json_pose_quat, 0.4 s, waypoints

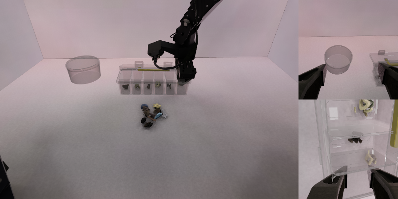R 419 -91 51, 31 -1 -95, 95 0 31, 25. L 270 268 335, 90 -12 -42, -9 -99 10, 69. Camera -101 11 337, 81 1 -59, 1 -100 -1
{"right": {"position": [0.419, -0.091, 0.051], "rotation": [0.114, 0.697, 0.700, 0.110], "gripper": 0.025}, "left": {"position": [0.270, 0.268, 0.335], "rotation": [0.064, 0.843, -0.012, 0.534], "gripper": 0.069}}

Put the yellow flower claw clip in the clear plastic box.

{"right": {"position": [0.398, -0.088, 0.091], "rotation": [0.107, 0.727, 0.671, 0.103], "gripper": 0.024}, "left": {"rotation": [0.064, 0.843, -0.013, 0.534]}}
